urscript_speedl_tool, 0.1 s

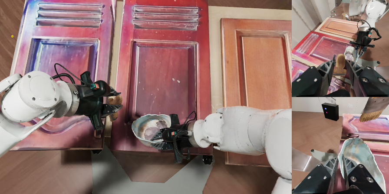R 33 875 116, -71 71 -5, -7 1 100, 8. L -80 693 202, 60 78 20, 29 2 -96, 27. Camera 1001, 0 96 29, 100 0 0

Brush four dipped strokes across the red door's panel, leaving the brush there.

speedl(in_tool([0.000, 0.000, 0.000, 0.00, 0.00, 0.00]), a=5) # right
rq_move(241) # right
speedl(in_tool([0.148, 0.169, 0.096, 0.03, 0.87, -0.37]), a=5) # left
rq_move(255) # left
